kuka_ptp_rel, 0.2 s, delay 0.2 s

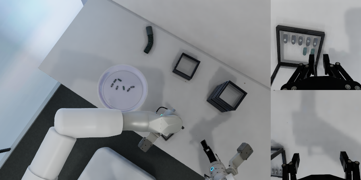R joints 52 54 -54 -105 143 27 -73, 469 -225 98, 36 12 -93, -30 -92 -24, 72. L joints -96 6 116 -65 4 -37 -64, 458 2 49, 0 0 -100, 11 99 0, 16. Camera 397 95 1158, 11 7 -99, 53 -85 0

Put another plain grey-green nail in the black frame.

L: PTP_REL {A1 -2.58, A2 3.09, A3 2.74, A4 -2.20, A5 -4.67, A6 5.52, A7 0.18}
L: GRIP(16.1)
